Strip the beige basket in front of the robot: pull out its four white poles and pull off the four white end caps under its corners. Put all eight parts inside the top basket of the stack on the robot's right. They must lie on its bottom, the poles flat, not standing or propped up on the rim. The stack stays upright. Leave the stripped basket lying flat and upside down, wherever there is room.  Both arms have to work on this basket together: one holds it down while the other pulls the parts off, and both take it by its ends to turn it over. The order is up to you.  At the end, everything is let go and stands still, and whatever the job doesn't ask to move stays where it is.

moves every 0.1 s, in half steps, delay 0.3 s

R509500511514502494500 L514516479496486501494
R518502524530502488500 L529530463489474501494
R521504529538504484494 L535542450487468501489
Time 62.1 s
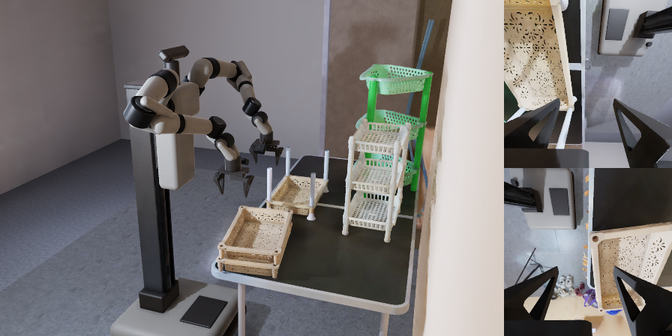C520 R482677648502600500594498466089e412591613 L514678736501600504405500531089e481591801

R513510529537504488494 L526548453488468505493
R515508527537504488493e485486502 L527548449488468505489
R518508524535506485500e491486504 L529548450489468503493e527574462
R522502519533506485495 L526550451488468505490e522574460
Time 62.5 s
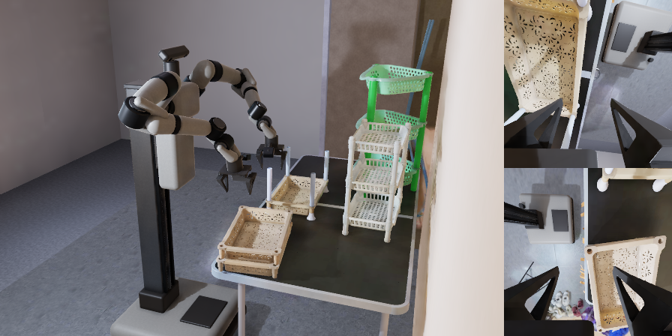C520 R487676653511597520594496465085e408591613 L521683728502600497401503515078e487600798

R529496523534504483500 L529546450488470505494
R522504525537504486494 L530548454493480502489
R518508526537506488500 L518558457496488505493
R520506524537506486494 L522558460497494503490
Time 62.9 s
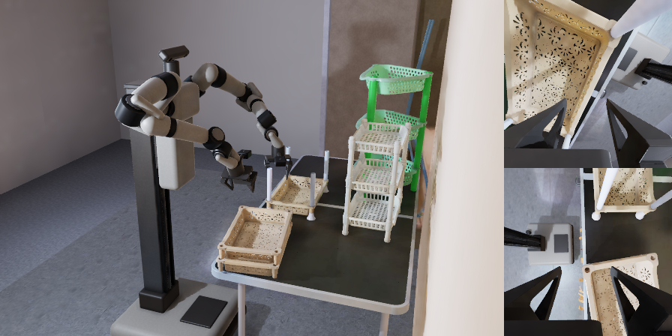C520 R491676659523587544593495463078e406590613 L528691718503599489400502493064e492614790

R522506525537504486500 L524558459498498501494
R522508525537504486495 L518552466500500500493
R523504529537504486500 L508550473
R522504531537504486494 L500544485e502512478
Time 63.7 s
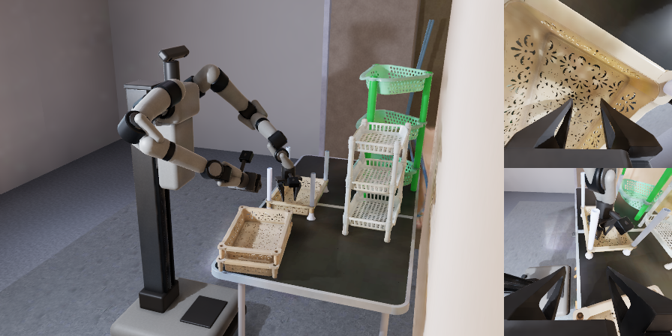C520 R500675670540548578590495457064e408604612 L537709706504599487401502485046e495629776

R515504527530502490500 L497520503
R512504522525500493500 L496516505
R506504514516500496500 L497510503
R507500512512500495500 L495512503
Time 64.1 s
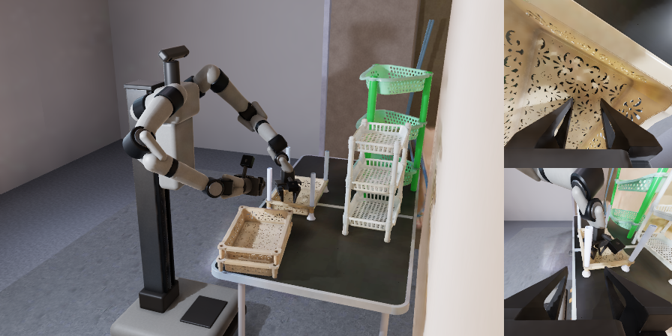C520 R505675675547523585588496453058e410616613 L537713706503599487401501485046e495630775

R507500510512500495500 L495514505
R507502510514500496500 L492516506
R505502512514500496500 L492518508
R505502512514500496500 L490520507
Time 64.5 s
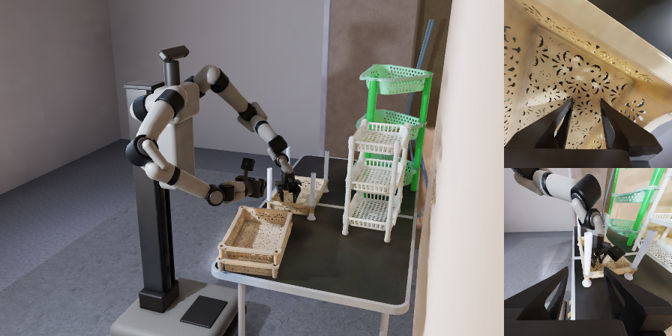C520 R507675677548512587588498452057e411623614 L537713706504599487401502485046e495630775

R507502510514500496500 L487524509
R504502507509500496500 L487522509
R501502504 L487522509
L487522511
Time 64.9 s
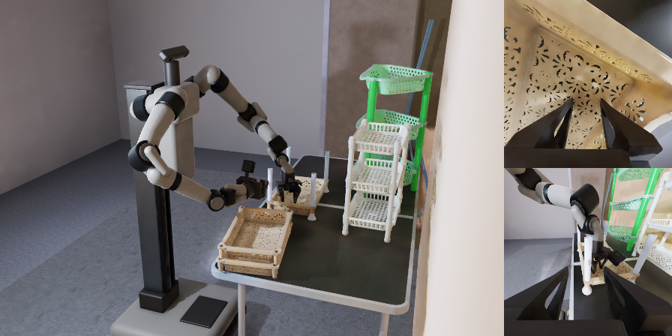C520 R508675679548503588588498452057e412628616 L537713705505599486401502485046e494631775

L487522511
L487522511
L487522511
L485522510
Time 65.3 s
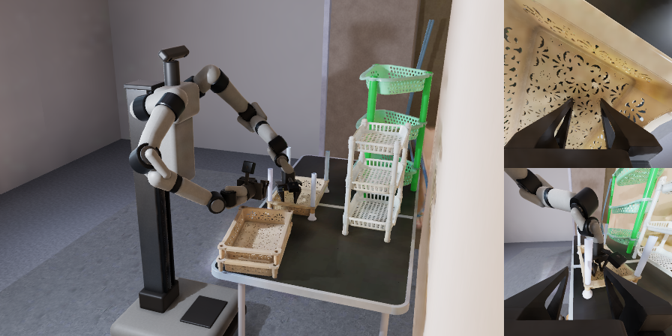C520 R508675679548500588588499452057e413630617 L537713705505599486401503485046e494631775

L487522511
L487522511
L487522511
L487522511
L487522511
L487522511
L487522511
R515498521 L485522510
R529498544 L487522511
R538496556 L485522510
R537494554 L487522511
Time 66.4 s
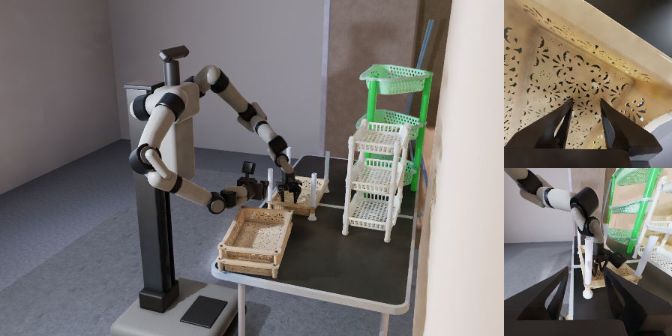C520 R508675680548500588588499452057e413631617 L537713705505599486401503485046e494631775

R529498544 L487522511
R523502538 L485522510
R518504532 L486524513
R516502532 L486522513
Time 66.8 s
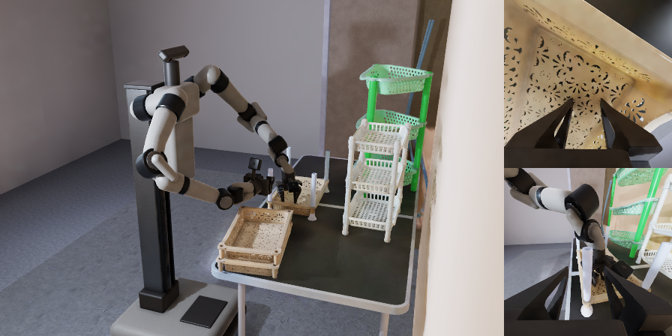C520 R515674689548498588588499452057e417636620 L537713705505599486401503485046e494631775

R511502520 L485522510
R506502508498500501460 L485522510
R502504501498502501460 L485522510
R500504500498502501460 L486522513
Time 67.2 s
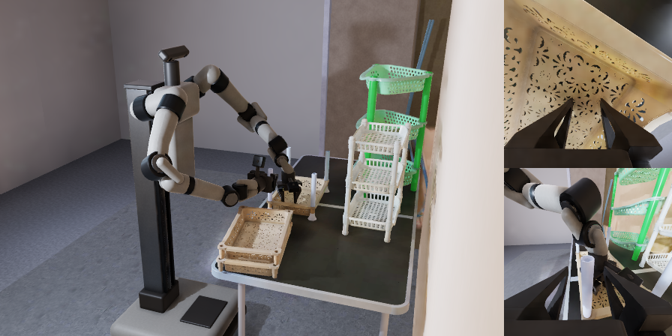C520 R518674695548498588588499452057e420639622 L537713705505599486401503485046e494631775

R499504502498500501477 L485522510
R499504502498500501486 L485522510
R498504501498500501486 L485522510
R498504501498500501486 L487522511
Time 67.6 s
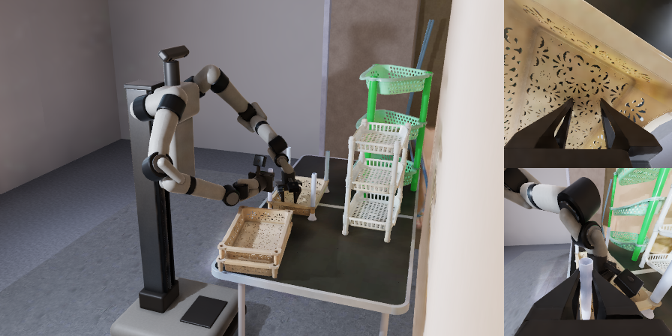C520 R519674696549498587587500451015e421639623 L537713705505599486401503485046e494631775

R498500499 L486524513
R498492499 L486522513
R498488499 L485522510
R500482500 L485522510
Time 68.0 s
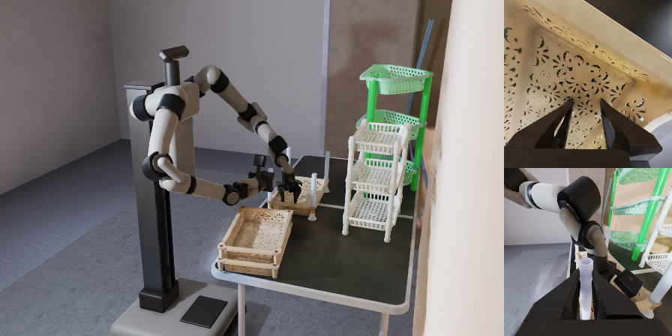C520 R519674696549499587587499451015e421639622 L537713705505599486401503485046e494631775

R499476502 L486522513
R499472502 L486524513
R501468504 L485522515
R503462505505498495490 L487524517
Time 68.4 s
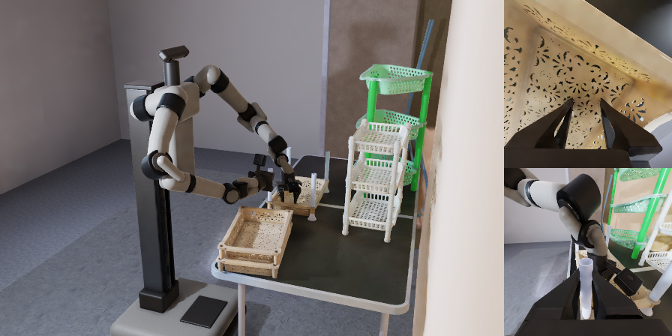C520 R518674695549502587587500451015e421637622 L537713705505599485401503485046e494631775

R504464507505498495490 L488524520
R504466507506498493490 L490524520
R506466508506498493490 L492524523
R506466508506498493490 L492522523
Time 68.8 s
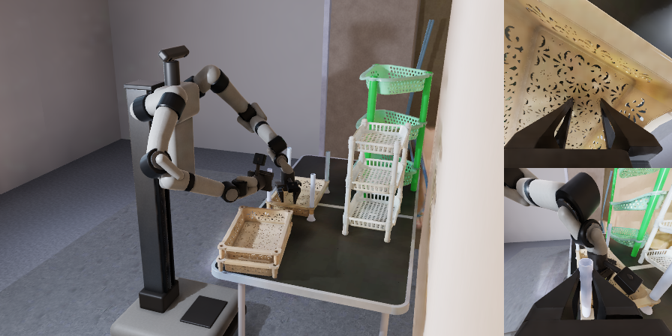C520 R518674695549504587587501451015e420636621 L537713704505599484401502486046e494631774

R504466507508498494490 L490522522
R504466507508498494490 L492524523
R504468509506498493490 L490524522
R503470511504498493490 L492524523
R503472511504498493490 L492524523
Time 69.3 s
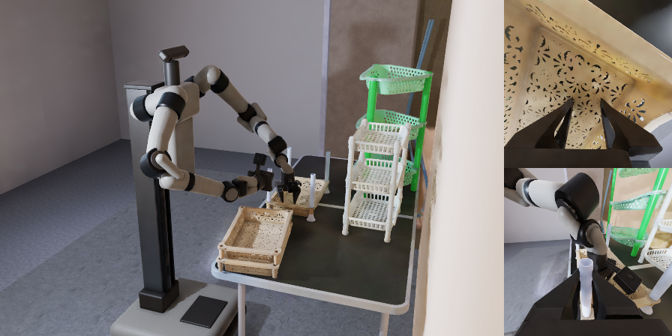C520 R518673694550504587587501450015e420635621 L537713704505599484401502486046e494631774

R503492505 L492524523
R500538485495504509490 L490522522
R497540482493504509490 L490522522
R496522493496502505490 L490524522
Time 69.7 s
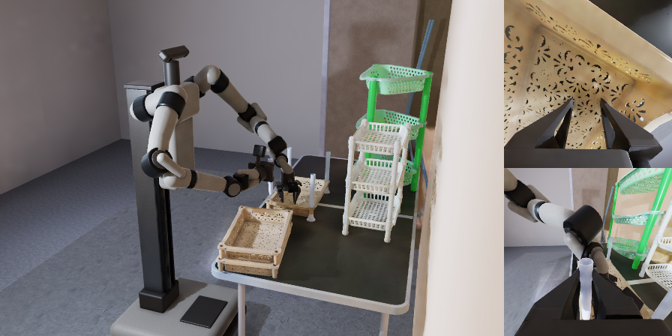C520 R519664698547496588588497453015e421635621 L537713704505599484401502486046e494631774

R499510498 L490522520
R500506500 L490524522
R500506500 L492522523
R500504500 L490522522
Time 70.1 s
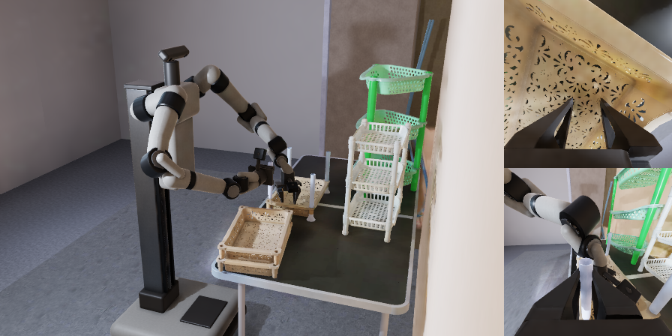C520 R519667696548499588588499452015e421635620 L537713704505599484401502486046e494631774

L490522522
L492522523
L490524522
R499474496 L490522522
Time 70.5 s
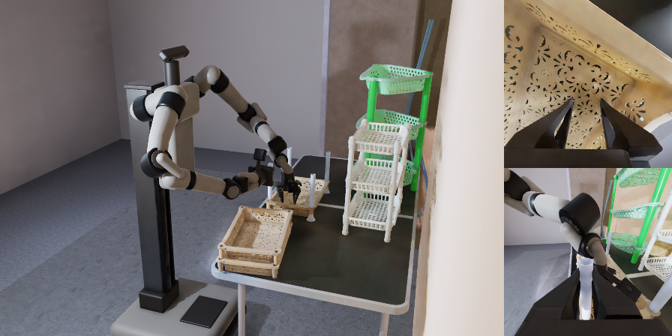C520 R519668696548499588588499452015e420635620 L537713704505599484401502486046e494631774

R500448494496500501490 L490522522
R502442478487500503490 L490522522
R504450464479498502490 L490522520
R501474446469498508490 L490522522
R500482440464498511490 L490522522
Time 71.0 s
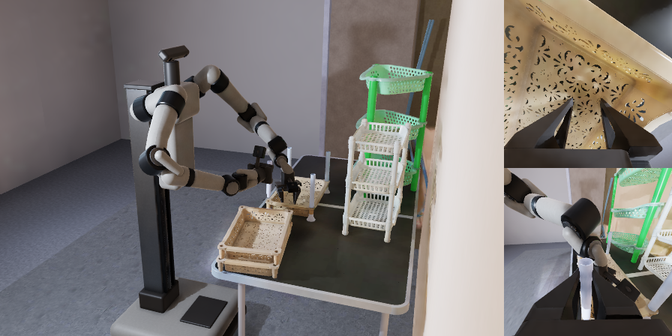C520 R518664695548503588588500452015e420631618 L537713704505599484401502486046e494631774

R498482439462498508490 L494502515503500505500
R498480441462496508490 L496480505
R496482441462496510490 L499466502505510504494
R498482441462496508490 L506458493504522501494
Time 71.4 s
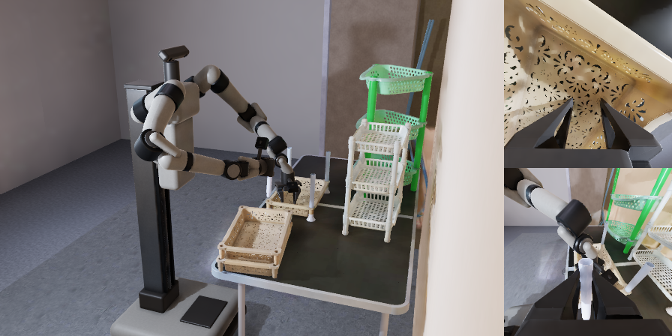C520 R519660685547525585588494453015e418616614 L537713704505599484401502486046e495631774

R498486441462496508490 L515466492502532499495
R498490441464496509490 L526478497503536497500
R498500441467496507490 L533494501507536498500
R498512439467496507490 L538500498506538500500
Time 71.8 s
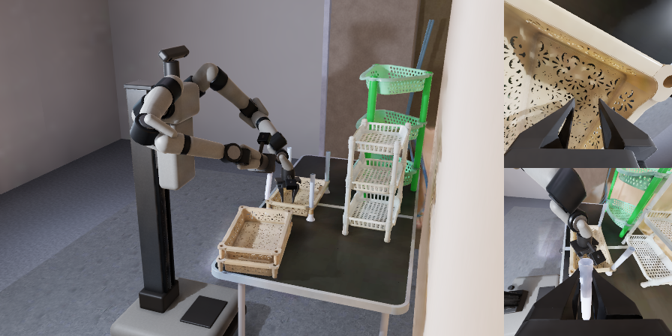C520 R518659672543549576589490456015e416604612 L536708703501599487400500496039e497625774

R500522435469496508490 L538498490504538499500
R500526434471498508490 L533498486504540499500
R500528435471498508490 L532500488504538499495
R498528439471496508490 L532502490506538500495
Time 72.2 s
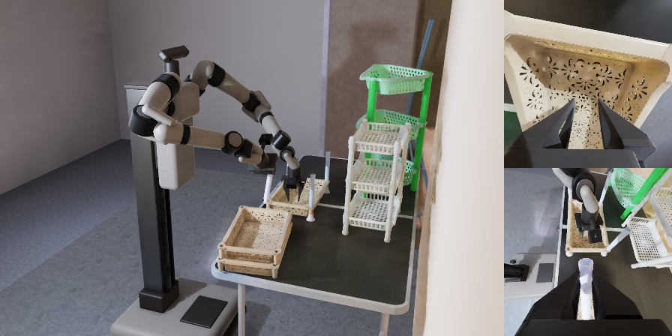C520 R517661661538568563591485462015e416597612 L542707703500599490403502523039e499617771

R498528441471496508490 L531504492506536500500
R498530441471496508490 L527506491504536501500
R500528442471498508490 L519514493502524501500
R500528442473498509490 L513522497502514501500
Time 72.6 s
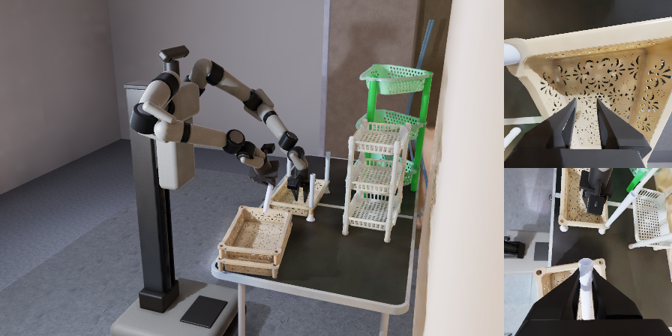C520 R517668647533582547592483466015e417596612 L549707700499600493413502549033e501615766

R500528442473496509490 L503526497501506502500
R498530439471496508490 L496530499
R498530441471496508490 L493528502
R500528442471498508490 L495524505
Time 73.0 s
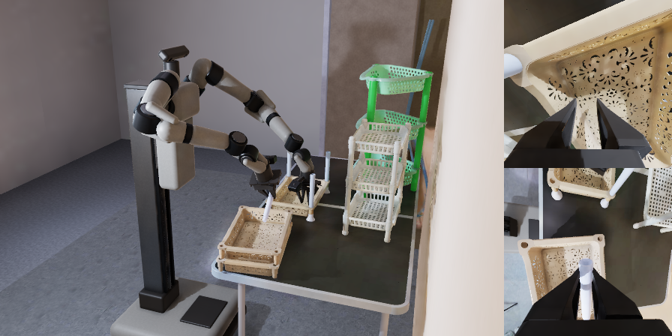C520 R516674634527592529594482471015e419596613 L554709699499600495421502562033e501616762

R502528442473498507490 L493524509
R501530446475496507490 L492526508
R499540460479498507490 L492522508
R499550475486498504490 L492520508
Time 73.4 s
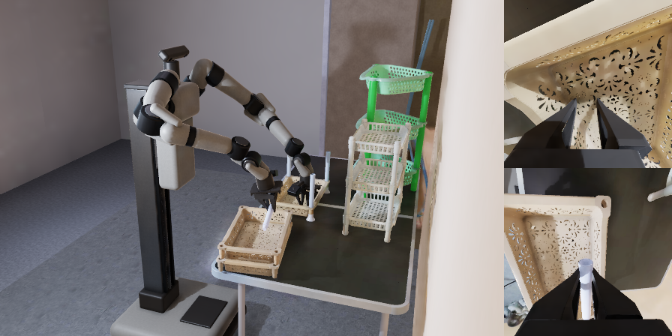C520 R516681620521597509595481476015e422598613 L553713699498600496422501562033e501618760

R504556495495498503490 L491518510
R499564504 L491518510
R499554510 L491520510
R501542511 L491520510
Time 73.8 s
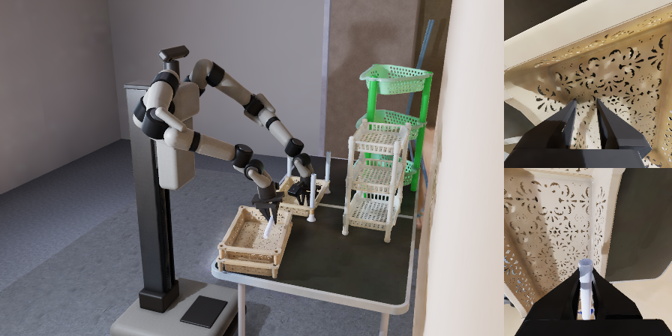C520 R516690611517598496596482479015e426602614 L554714698499600495422502562033e501619760

R502530507 L489518509
R504526507 L489518509
R504514507501498498514 L489520509
R504506507501498498512 L489518509
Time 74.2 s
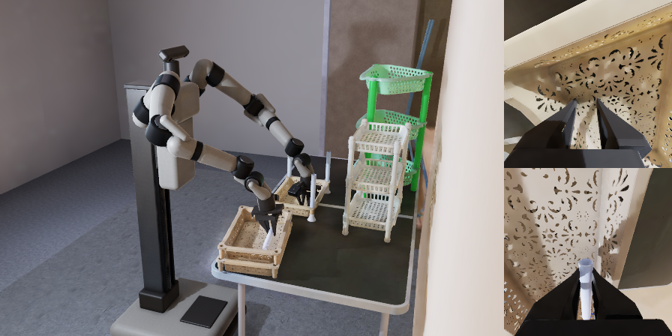C520 R515698611516599496596483479015e428606615 L554714698499600495422502562033e501619760

R505498504501498498511 L489518509
R505498504 L489520509
R505498505 L488520511
R503498505 L489518509
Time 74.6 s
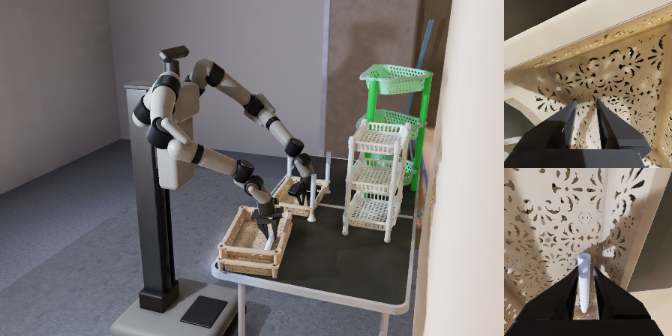C520 R515701612517599496596483479025e428608615 L554714698499600495422502562033e501619760

R503498503 L489518509
R503486503 L489518509
R501476502 L488520511
R495460505511498497500 L489518509
